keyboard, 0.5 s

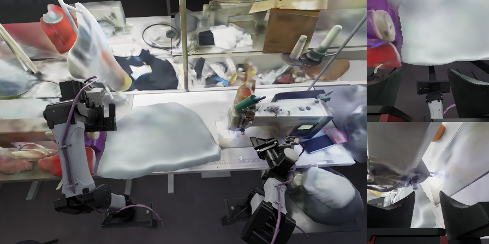R 323 806 397, -9 25 96, 51 84 -17, 48. L -331 619 369, -1 87 49, 100 -1 4, 87. Camera 932, -2 84 54, 100 3 0

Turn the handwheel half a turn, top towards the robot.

R> d57 r12 s7 k6 e10 z5
